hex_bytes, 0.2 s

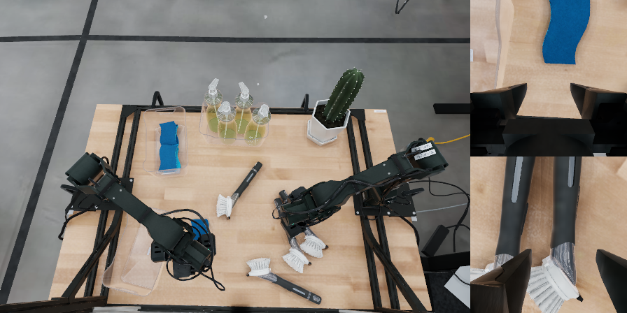R 241 954 187, 3 100 -6, 88 1 48, 49. L -139 961 93, 5 99 -10, 99 -4 11, 65. Camera 1039, 1 92 40, 100 -1 0

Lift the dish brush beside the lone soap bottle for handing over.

8008008008008008006757FB8067FA7FE7F97F02B3
